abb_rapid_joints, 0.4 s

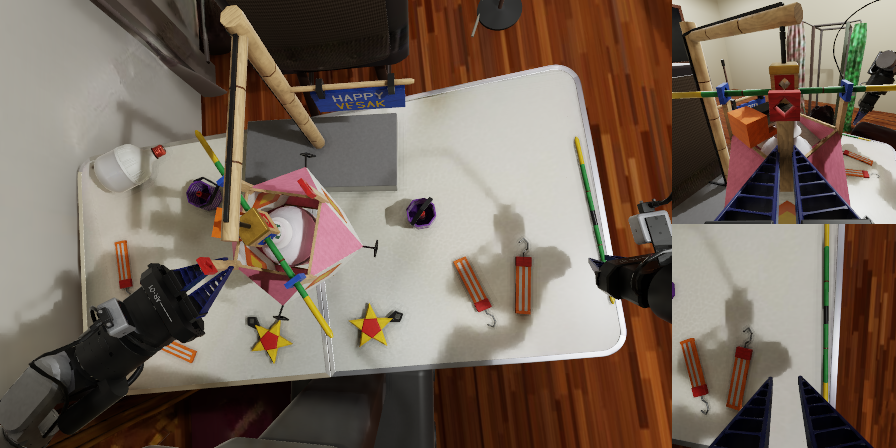R joints 4 -77 7 -77 -103 54 -123, 306 -521 127, 35 22 -91, 18 -97 -16, 27. L joints 22 55 -14 -141 -43 -14 11, 290 67 364, 58 -81 2, -81 -58 -1, 14. Camera 284 -201 903, 11 19 -98, 0 -98 -19
T_ROB_R: MoveAbsJ [3.6,-77.3,7.3,-76.9,-102.6,53.9,-123.0], vmax, fine, tool0;
T_ROB_R: g_MoveTo 27.3;
T_ROB_L: MoveAbsJ [21.5,55.2,-14.2,-140.7,-43.4,-13.7,11.3], vmax, fine, tool0;
T_ROB_L: g_MoveTo 13.8;

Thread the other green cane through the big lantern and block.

T_ROB_R: MoveAbsJ [2.2,-74.8,9.9,-73.9,-97.1,48.0,-123.1], vmax, fine, tool0;
T_ROB_R: g_MoveTo 28.2;
T_ROB_L: g_MoveTo 0.0;
